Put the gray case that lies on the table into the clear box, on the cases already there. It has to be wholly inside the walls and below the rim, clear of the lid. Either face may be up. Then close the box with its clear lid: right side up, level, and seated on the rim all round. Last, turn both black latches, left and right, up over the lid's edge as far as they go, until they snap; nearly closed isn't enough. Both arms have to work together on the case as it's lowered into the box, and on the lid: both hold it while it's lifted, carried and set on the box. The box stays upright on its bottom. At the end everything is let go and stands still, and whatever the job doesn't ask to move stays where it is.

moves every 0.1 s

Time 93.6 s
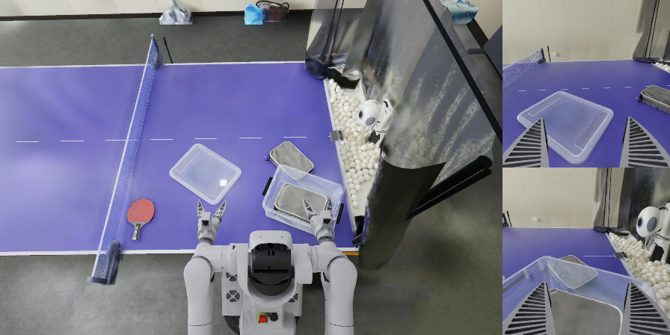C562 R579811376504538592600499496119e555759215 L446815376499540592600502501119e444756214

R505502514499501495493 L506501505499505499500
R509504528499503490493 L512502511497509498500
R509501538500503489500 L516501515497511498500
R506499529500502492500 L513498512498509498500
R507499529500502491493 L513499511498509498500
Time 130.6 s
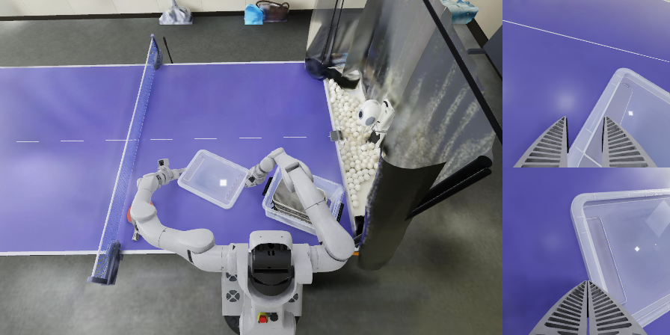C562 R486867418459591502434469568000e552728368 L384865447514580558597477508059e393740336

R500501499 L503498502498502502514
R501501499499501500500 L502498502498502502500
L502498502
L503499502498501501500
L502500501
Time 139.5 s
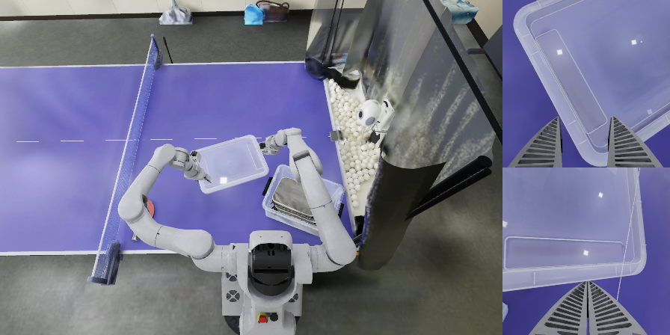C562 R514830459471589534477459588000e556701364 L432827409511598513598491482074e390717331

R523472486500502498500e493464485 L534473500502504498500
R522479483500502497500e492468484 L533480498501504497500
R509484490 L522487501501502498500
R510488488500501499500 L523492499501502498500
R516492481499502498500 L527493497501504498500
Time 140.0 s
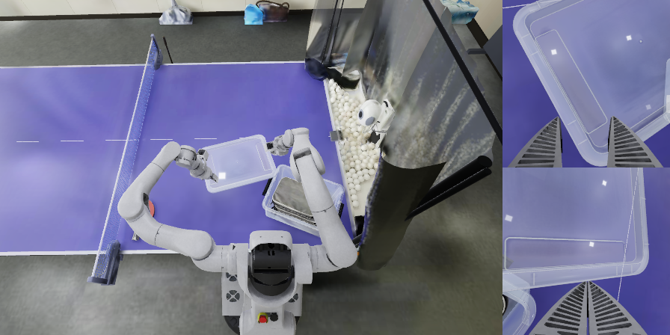C562 R526823452477591534481461590000e555689359 L441821407512598514597491476074e391714332

R522491477499503497500 L531492495501505497500e504489505
R511492486 L523493498500502497500e504488504
R512494486499502498500 L522488505502503498500
R518495480499503498500e505484490 L527492501502504497500
R522495476499504497500e506481488 L532496494501505497500
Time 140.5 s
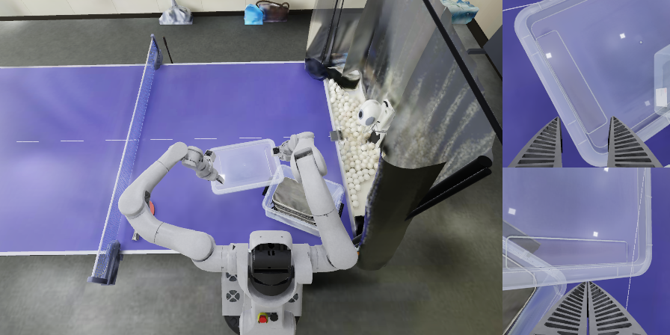C562 R538822442485593533485465592000e554681354 L450820404513598513594491468074e392711334

R511494487499503499500 L524496497500503497500
R511495487499503499500 L524497497500503497500e506490506
R516497480499504498500 L527497495500504497500e507489507
R522496477499505497500 L531490500502505498500
R511495487e508489493 L523494500501503498500
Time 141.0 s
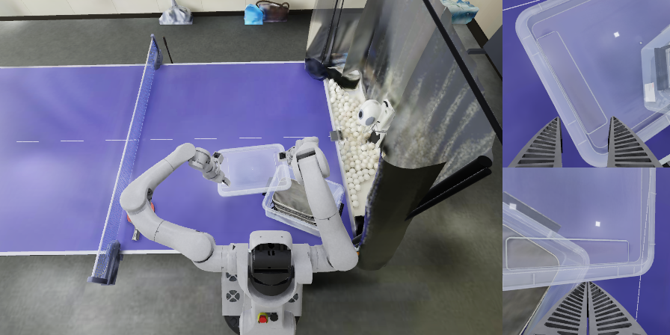C562 R548822433492595532491468594000e554676350 L457820401515598512592491462074e394708337

R511496487499503499500e511490494 L524497497500503498500
R517496481499504499500 L528497495500504497500
R521496476498505498500 L532497493500505497500
R511496485 L525497496500503497500e507492507
R512496487499503499500 L526497495500503497500e508491508
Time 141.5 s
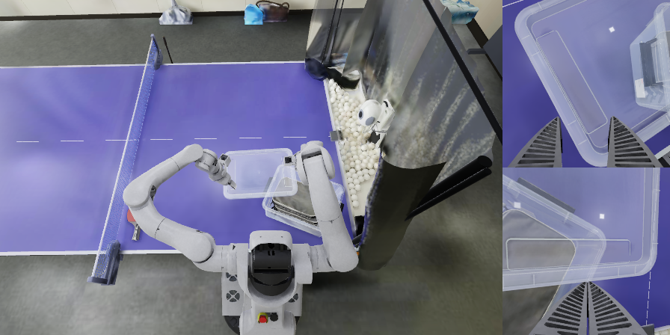C562 R559822423499596529498471596000e557671346 L466821398515598511589491456074e397706340

R518497482499504499500e509490492 L530494498501505498500
R523497478498505498500e511489491 L534495495500506497500
R512496486499503499500 L525497495500503497500
R511496486499503499500 L525497495500503497500
R516497480498504498500 L529498494499504498500
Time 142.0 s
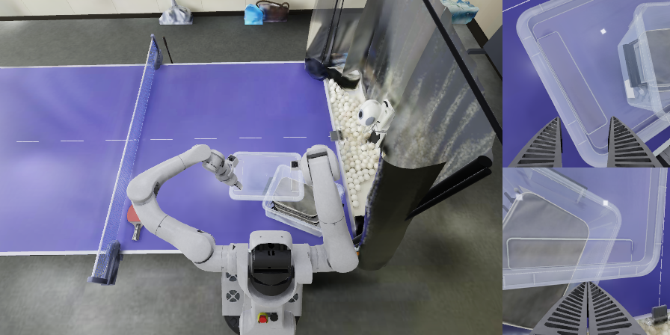C562 R570822414506597525505475597000e560668343 L475820397516598511585491448074e401704344

R522497477498505498500 L534498492499505498500
R512497487e511493494 L526497495500503497500
R512497487499503499500e512494495 L526498495500503497500
R517498481498504499500 L530498493499504497500e513494511
R522498477498505498500 L535498491499506498500e517493514
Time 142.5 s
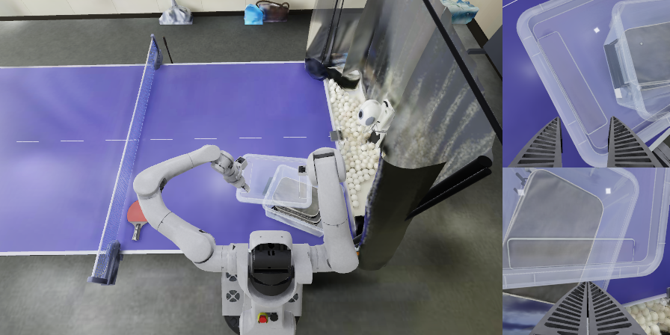C562 R581822403512597520512478597000e563665341 L485820394517598509581491442074e406703349

R512497487499503499500 L526496495500504498500
R512497488499503499500 L526497495500503497500
R517498482498505499500 L531497493499504497500
R522498476498506498500e512494493 L535498491499505497500
R512498486499504499500e513495495 L526498493499503497500
